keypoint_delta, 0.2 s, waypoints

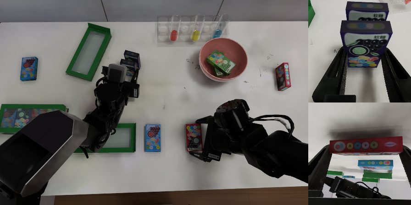R 126 599 84, -47 86 18, -25 7 -97, 87. L -81 581 293, 23 30 93, 97 0 -24, 45. Camera 622, 0 95 31, 100 0 0

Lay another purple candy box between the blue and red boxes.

R502502500499500496501500505 L498496498496502500506503498
